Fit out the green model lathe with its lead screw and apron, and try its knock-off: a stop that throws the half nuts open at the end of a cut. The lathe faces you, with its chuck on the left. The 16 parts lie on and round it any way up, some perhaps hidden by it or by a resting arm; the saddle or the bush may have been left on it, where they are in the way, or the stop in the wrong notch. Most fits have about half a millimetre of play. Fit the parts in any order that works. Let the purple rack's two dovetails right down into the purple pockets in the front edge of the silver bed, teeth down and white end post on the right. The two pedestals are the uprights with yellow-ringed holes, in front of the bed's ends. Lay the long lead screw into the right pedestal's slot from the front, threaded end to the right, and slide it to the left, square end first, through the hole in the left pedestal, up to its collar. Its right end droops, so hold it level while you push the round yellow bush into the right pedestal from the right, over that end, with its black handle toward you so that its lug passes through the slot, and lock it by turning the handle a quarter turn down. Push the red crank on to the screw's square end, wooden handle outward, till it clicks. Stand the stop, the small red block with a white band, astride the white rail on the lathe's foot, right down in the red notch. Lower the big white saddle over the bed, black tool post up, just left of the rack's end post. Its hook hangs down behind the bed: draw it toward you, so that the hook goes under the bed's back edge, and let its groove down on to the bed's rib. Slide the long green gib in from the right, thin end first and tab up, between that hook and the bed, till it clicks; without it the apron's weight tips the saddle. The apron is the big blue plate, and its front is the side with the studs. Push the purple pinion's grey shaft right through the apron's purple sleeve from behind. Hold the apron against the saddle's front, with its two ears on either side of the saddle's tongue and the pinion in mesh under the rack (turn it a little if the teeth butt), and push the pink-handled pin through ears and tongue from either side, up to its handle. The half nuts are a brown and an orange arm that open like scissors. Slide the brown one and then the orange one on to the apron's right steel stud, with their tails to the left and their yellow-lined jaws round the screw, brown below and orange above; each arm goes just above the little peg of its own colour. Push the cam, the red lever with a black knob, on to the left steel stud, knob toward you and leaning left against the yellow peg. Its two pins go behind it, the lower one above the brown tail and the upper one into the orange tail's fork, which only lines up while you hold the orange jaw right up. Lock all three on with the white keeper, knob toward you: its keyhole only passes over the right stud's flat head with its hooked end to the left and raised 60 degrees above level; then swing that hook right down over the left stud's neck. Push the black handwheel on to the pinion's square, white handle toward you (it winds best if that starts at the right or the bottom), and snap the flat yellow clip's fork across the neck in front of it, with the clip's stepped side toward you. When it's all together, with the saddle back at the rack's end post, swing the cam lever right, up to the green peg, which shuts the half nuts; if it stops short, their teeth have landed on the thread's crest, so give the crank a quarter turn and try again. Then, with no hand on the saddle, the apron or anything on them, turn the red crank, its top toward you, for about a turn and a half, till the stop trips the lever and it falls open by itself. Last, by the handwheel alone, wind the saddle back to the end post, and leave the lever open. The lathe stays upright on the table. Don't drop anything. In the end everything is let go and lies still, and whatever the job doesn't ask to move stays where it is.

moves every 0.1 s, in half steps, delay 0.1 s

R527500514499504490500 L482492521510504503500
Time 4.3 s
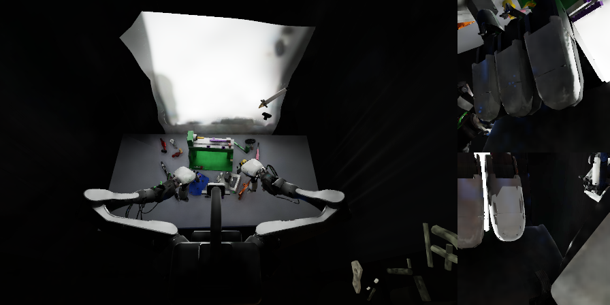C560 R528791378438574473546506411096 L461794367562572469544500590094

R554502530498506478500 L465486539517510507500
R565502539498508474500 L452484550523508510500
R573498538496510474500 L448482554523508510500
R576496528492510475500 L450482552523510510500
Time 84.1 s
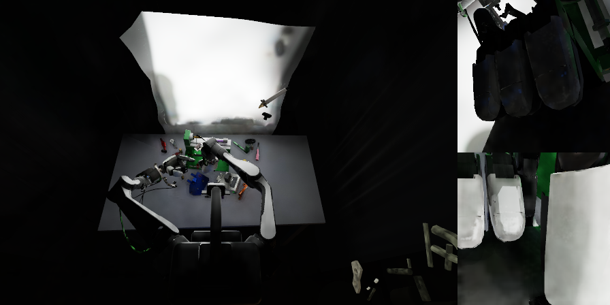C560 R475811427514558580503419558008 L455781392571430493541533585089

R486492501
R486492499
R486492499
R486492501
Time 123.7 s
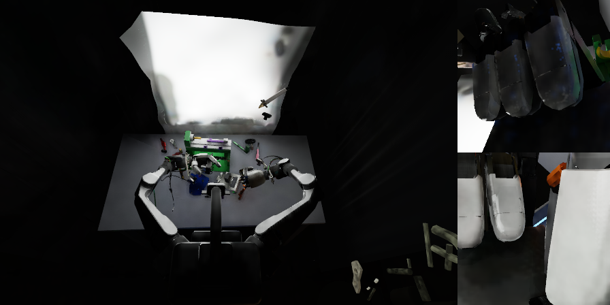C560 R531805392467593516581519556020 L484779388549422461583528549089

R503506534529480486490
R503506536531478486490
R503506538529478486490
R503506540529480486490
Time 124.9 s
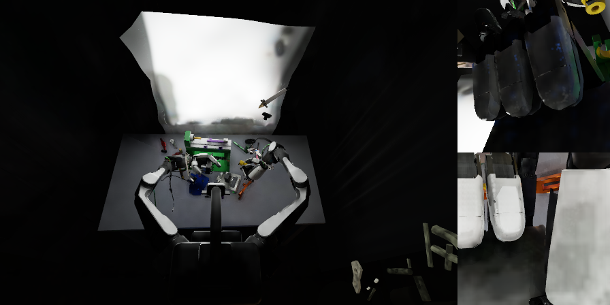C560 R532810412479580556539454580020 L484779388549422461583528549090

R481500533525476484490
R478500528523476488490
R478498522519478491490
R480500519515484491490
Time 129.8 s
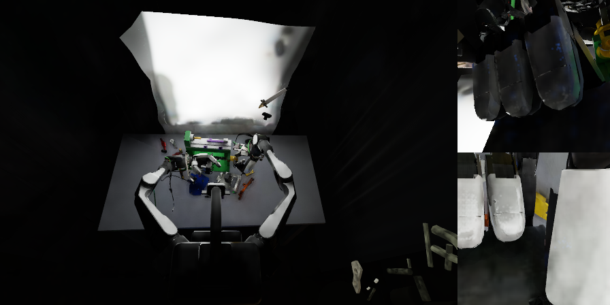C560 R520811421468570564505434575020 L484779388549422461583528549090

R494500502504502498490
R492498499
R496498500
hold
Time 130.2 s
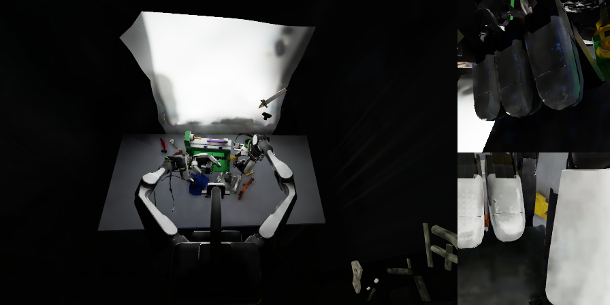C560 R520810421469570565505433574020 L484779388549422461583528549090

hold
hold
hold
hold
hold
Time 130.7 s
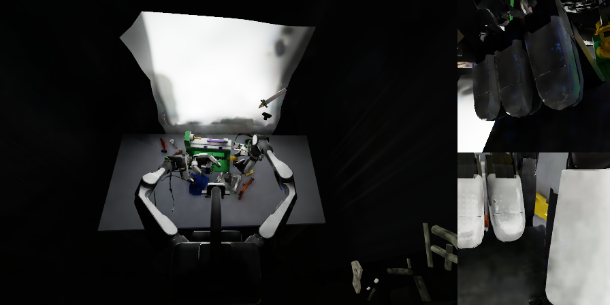C560 R519810421469569565505433574020 L484779388549422461583528549090

L520498496484506503500
L539496493469510508500
L549496492467512509500
L551492490467514507500
L551488492467514509500
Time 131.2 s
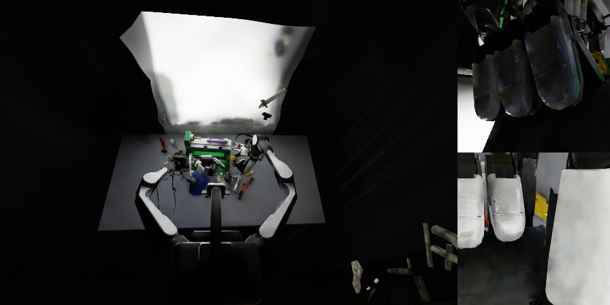C560 R519810421469569565505433574020 L491778387552418476584543534090

L551486494467514511500
L551484494467512511496
L548482496467512511500
L546480496469512514495
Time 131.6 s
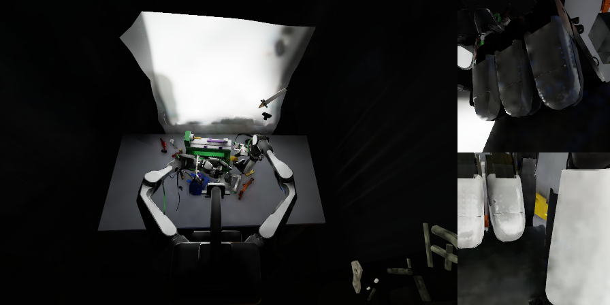C560 R519810421469569565505433574020 L500775387558419493581557513090

L544478497471510516500
L540474499471508518492
L538472499471508518493
L532470501472508520491
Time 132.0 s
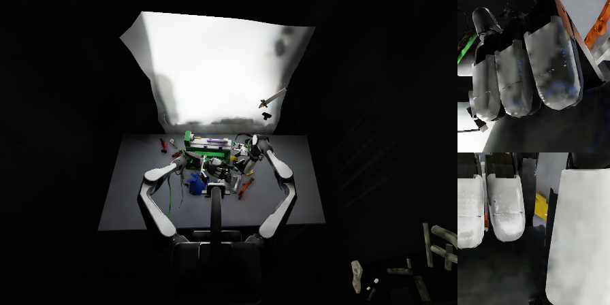C560 R519810421469569565505433574020 L509771387569428508573568493083

L528470500472508520493
L522470502472506522490
L520472502474504524492
L514476501476502524490
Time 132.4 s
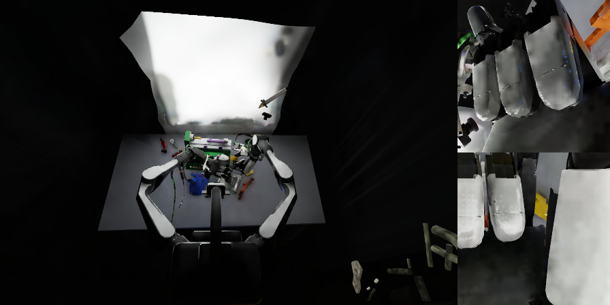C560 R519810421469569565505433574020 L514767389581444520559577475073

L510480503476502524493
L502486502478500528490
L500490504480498529493
L494494504482496529491
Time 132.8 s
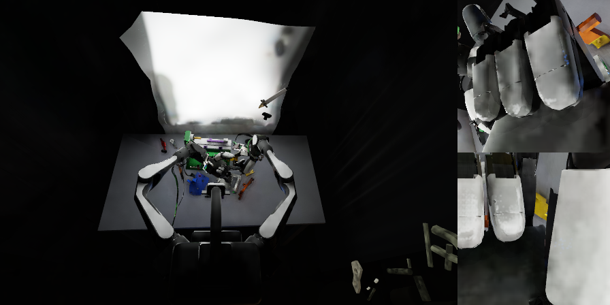C560 R519810421469569565505433574020 L515765390589466529543582462063

L492500503482494531493
L488504505484492531491
L485508507484490531493
L481512507486488529491
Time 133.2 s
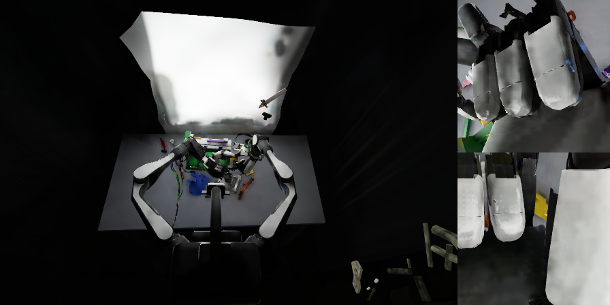C560 R519810421469569565505433574020 L513767393592493539527584453053

L482512505488490525493
L486510501493494517500
L490508501495496514494
L492508501495494512495
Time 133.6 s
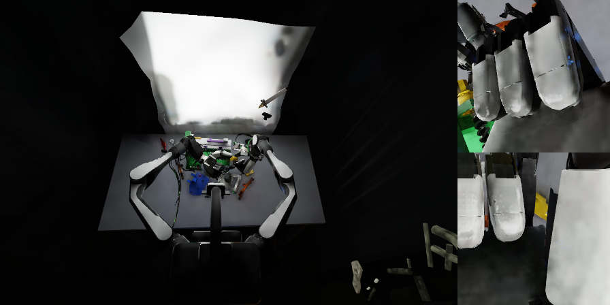C560 R519810421469569565505433574020 L510770394589509545517584449046

L492508501495494512500
L492508501497496512500
L490508503497496512500
L494506502497496508500
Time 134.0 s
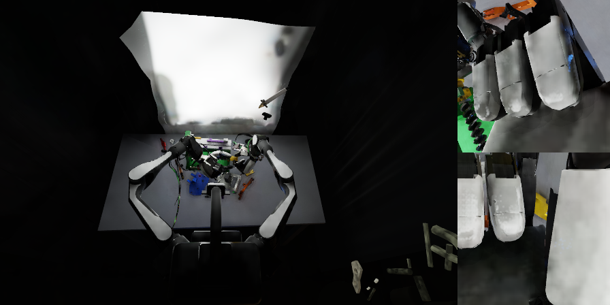C560 R519810421469569565505433574020 L509772395586518548512584447044

L498502498
hold
hold
hold
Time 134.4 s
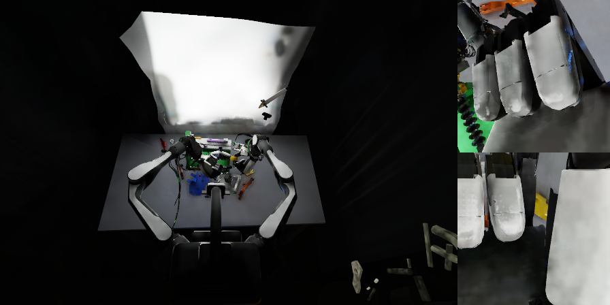C560 R519810421469569565505433574020 L508772395585520549512584446044

hold
L487514507495492514494
L475528514492484527494
L469530516494482532492
L469528514494480530495
L469530514496480530500
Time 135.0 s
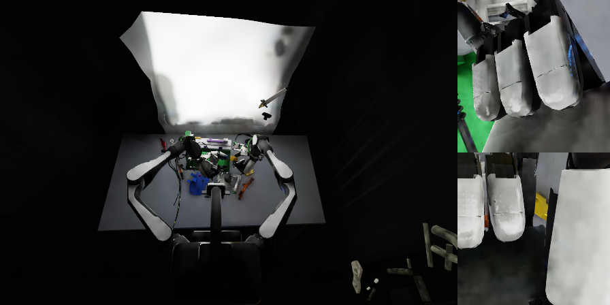C560 R519810421469569565505433574020 L502779399570539559502582443036

L469532516496480530500
L469532518498478528500
L471530518500478528500
L471530516502478528500
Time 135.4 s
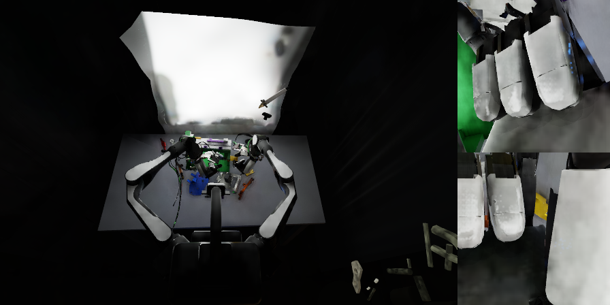C560 R519810421469569565505433574020 L495786404549554569495580441036

L473530516502478526500
L475528518504476524500
L474528520506476527500
L480526521508476525500
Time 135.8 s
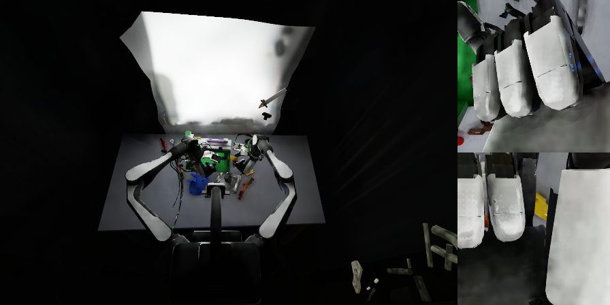C560 R519810421469569565505433574020 L488791409523558578491581442036

L484526519510476523500
L489526517512476521500
L492524519515476519500
L503522518519476516500
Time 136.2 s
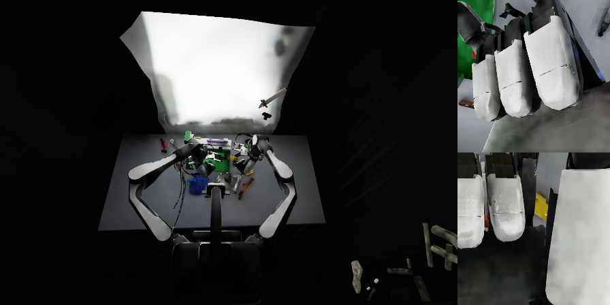C560 R519810421469569565505433574020 L483796415496553585489584447036

L511520517521476514500
L527522508521478508500
L540524505524480504500
L544532503522484500500
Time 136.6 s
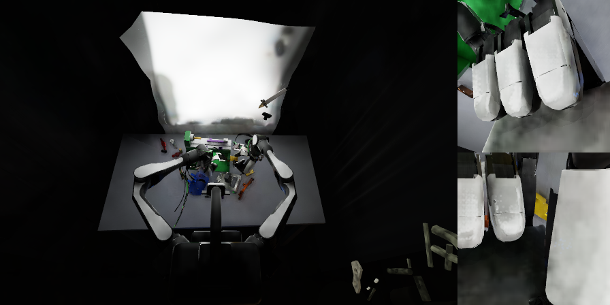C560 R519810421469569565505433574020 L483799419473536589492591460036

L546538504516488497500
L532528501508496497500
L516526505
L499524514
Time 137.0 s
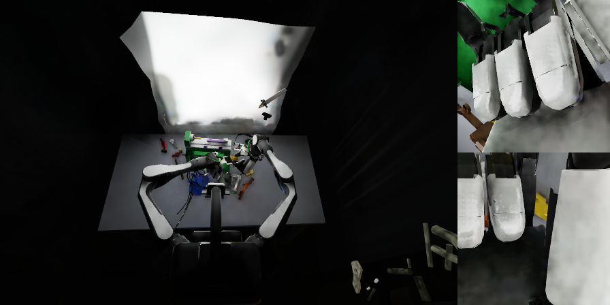C560 R519810421469569565505433574020 L490804419470530591495594467036

L493524517
L493522513
L495518510
L495516510
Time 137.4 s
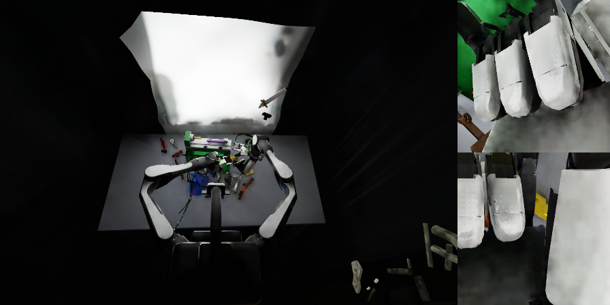C560 R519810421469569565505433574020 L489808422471530591495594467036

L493516511
L493516511
L495514510
L498510506
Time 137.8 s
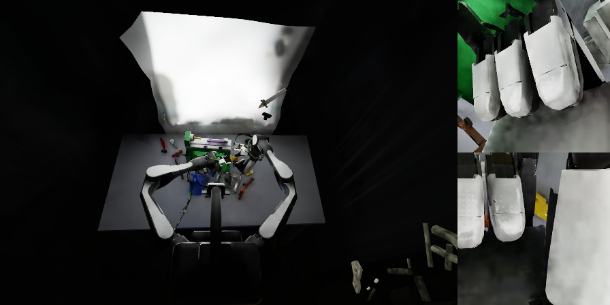C560 R519810421469569565505433574020 L488810424469530590495594467036

L502506502
hold
hold
hold
L500502502500500500466
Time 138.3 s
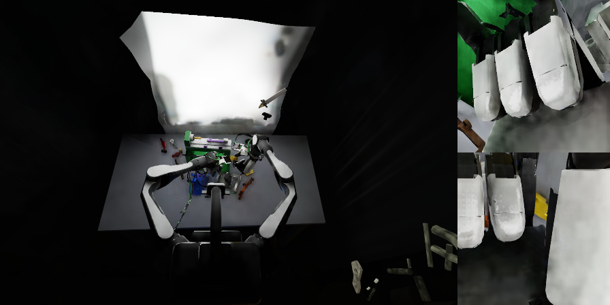C560 R519810421469569565505433574020 L488811424469530590495594467036

L500502500500500500466
L500500498498500500480
L500500498498500500483
L500500500500500500483
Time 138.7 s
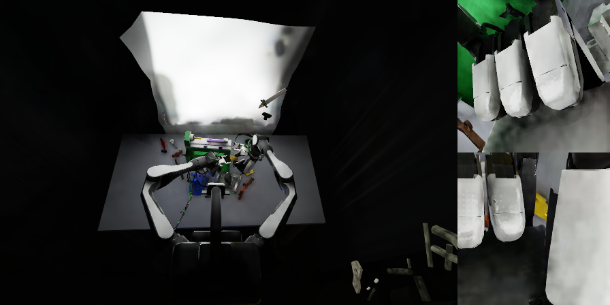C560 R519810421469569565505433574020 L488811424470530590495594467020

L500500500500500500483
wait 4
R500500498502498500490 L500494498500500496490
R502500498502496498490 L500484496501502492490
R498502498 L500486496501502492490
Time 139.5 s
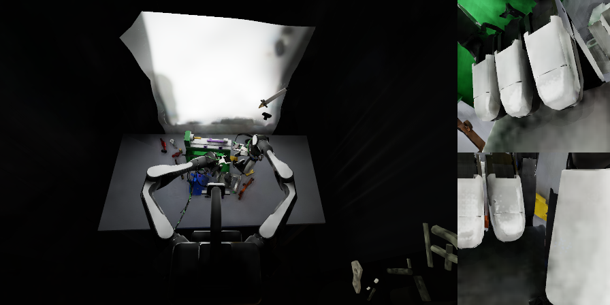C560 R519810421468569565505433574020 L488810424471530591496594467020

R496502498 L498488496
R496502500 L498494498
R498500500 L498496498
R496500498 L498496502
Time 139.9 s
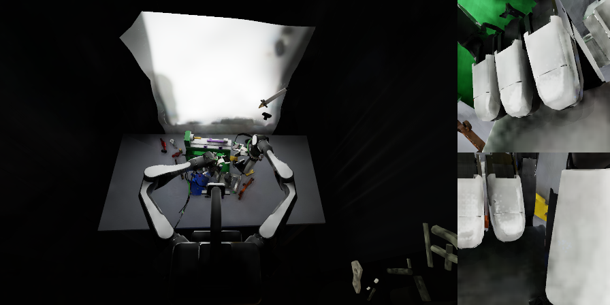C560 R519810421468569565504432574020 L488809424472531591498594467020

R496502496 L498496504
R496500498 L500496504
R496498498 L502498502
R498500498 L504500502
L502502504
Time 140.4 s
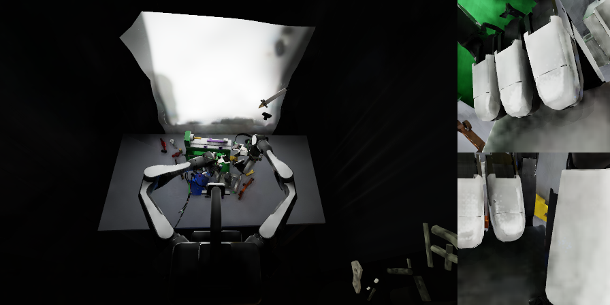C560 R519810421469569565504432573020 L488809424472531591498594467020

R500504498 L500502502
R500504496 L500502498
R500502498 L500500496
R498500500 L498498496
L500496496
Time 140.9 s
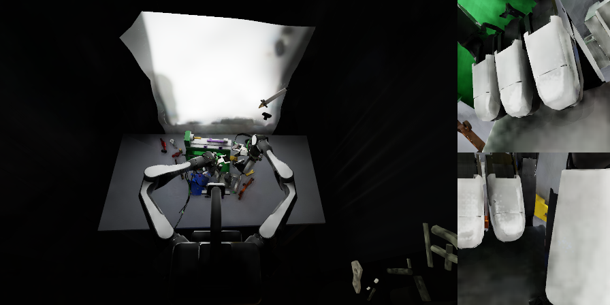C560 R519810421468569565504432573020 L488809424472531591499594467020

L500494496
R496500500 L500494500
R498498500 L500494502
R496498500 L502494504
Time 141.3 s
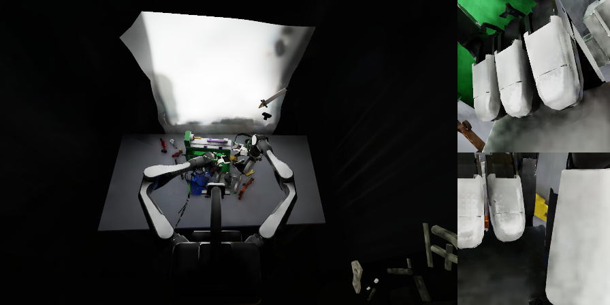C560 R519810421469569565504432573020 L488809424472531591499595467020

R496500498 L504496506
L504498506
L502502506
R494500502 L500502502
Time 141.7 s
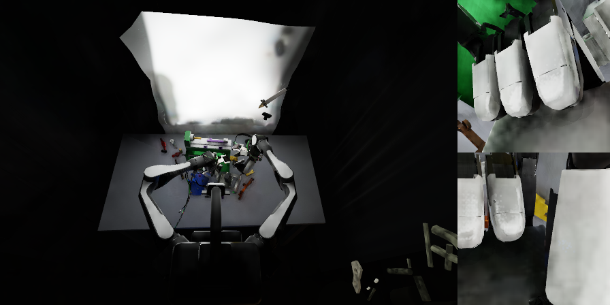C560 R519810421469569565504432573020 L488809424471532590499594466020

R492500503 L498502500
R494500504 L500498500
R494500502 L500494500
R494500502 L500494500
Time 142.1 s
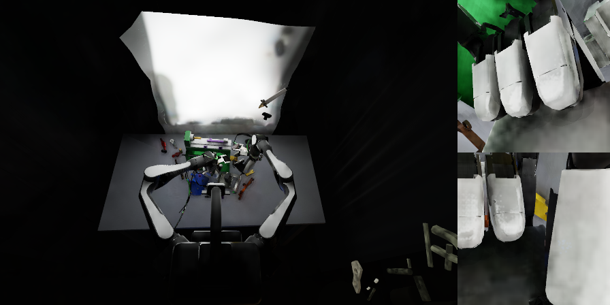C560 R519810421469570565503433574020 L488809424471531590499594467020

R494500502
R492500501
R494500502
R494500502
R494500502
R494500502
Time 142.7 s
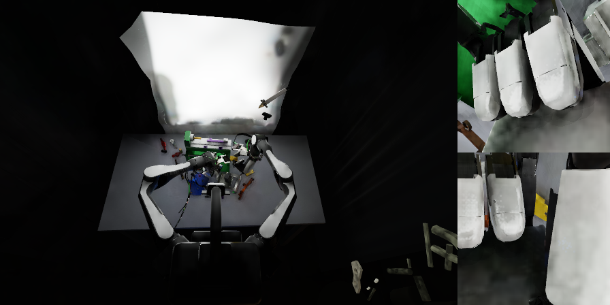C560 R519810422469569565503432574020 L488809424472531591499594467020

R496500500
R496500500
hold
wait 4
L500500500500500500518
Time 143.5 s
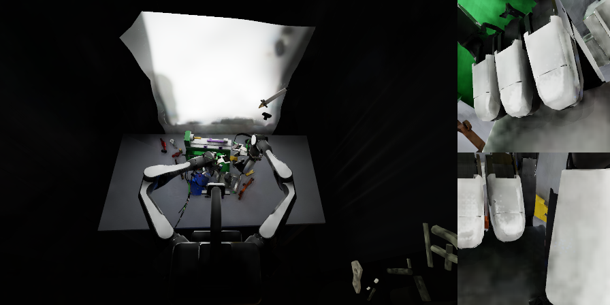C560 R519811422469569565503432574020 L488809424472531591499594467020

L500500500500500500518
L500500500500500500514
L500502500498500500509
L500504500498500500506
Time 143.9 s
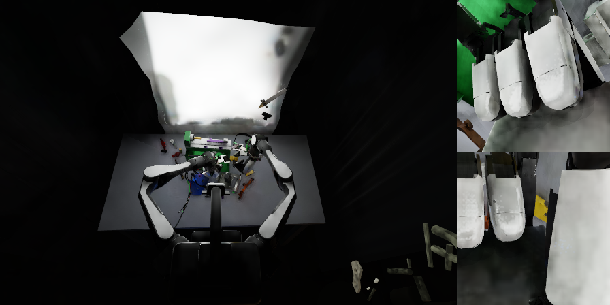C560 R519811422469569565503432574020 L488808424472531591498595467027

L498502500500500500505
L498502500500500500505
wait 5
R498498500498502502490 L505496486
R496498498494502502490 L510490473
R496498498494500502490 L515488461
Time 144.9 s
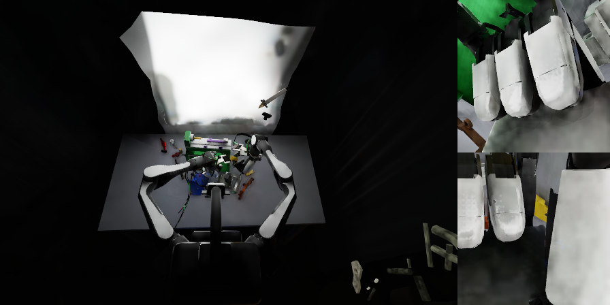C560 R519811422470570564504433574020 L488808422471531591499595468029

R494498500 L515488459
R494498500496500502490 L513488467
R494498500 L510488473
R494498500 L506490478
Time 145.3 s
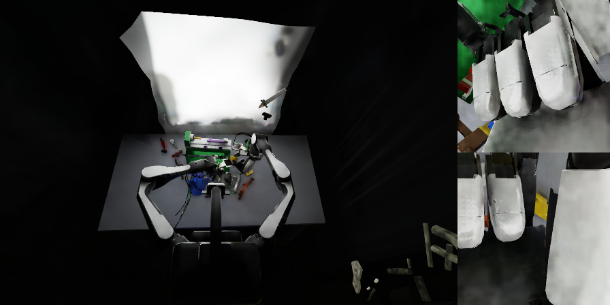C560 R519811422470572563505435576020 L490806416472531591499594467029

R494498500 L505494486
R496498500 L502496494
R498500500502500498490
R498500498506500498490
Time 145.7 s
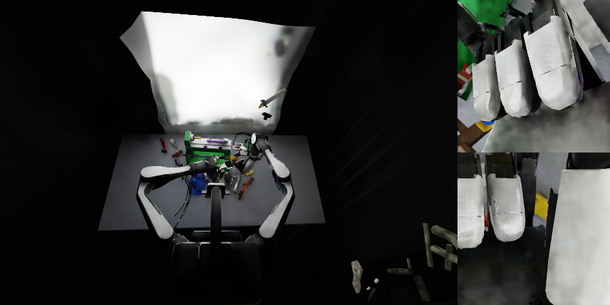C560 R519811422470572563504435576020 L491805414472531591499594467029

R496500498510498499490
R496500498512498501490
R494500496510498501490
R492498497
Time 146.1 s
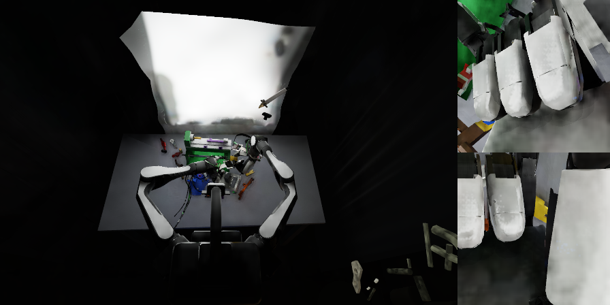C560 R519811422471568568504430571020 L491805414472531591499594467029

R488496497500498502490
R488498497496498504490
R488498499492498503490
R484498499494500502490
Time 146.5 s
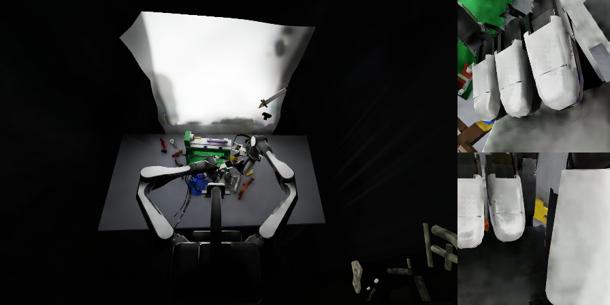C560 R519811422471569567504431572020 L491805414472531591499594467029

R480496498496500502490
R482496499
R482496499
R482496499
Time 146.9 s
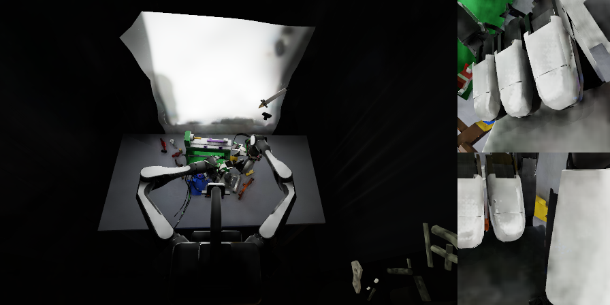C560 R518811422472570566504433574020 L491805414472531591499594467029

R484496497
R484494497
R484494497
R484494497
R484494497
R484496497
R484496497
R484494497
R484494497
R484494497
R484494497
R484494497
R484494497
R484494497
R484494497
R484494497
R484494497
R484494497
R484494497
R484494497
R484494497
R484494497
R484494497
R484494497
R484494497
R490496497496498504490
R498496498494498504490
